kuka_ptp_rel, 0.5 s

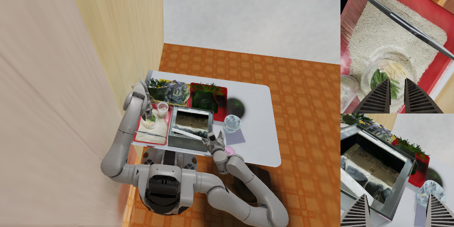R joints -139 -61 65 -167 114 -64 -56, 365 -271 255, 75 0 -66, 32 -87 36, 119. L joints -34 -14 -163 -73 -49 -48 -16, 537 208 90, 0 1 -100, -48 88 1, 29. Camera -177 -24 1373, 52 4 -85, 10 -99 2

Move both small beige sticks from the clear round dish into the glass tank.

L: PTP_REL {A1 1.46, A2 -1.09, A3 1.00, A4 1.31, A5 1.63, A6 -0.51, A7 2.54}
L: GRIP(30.1)
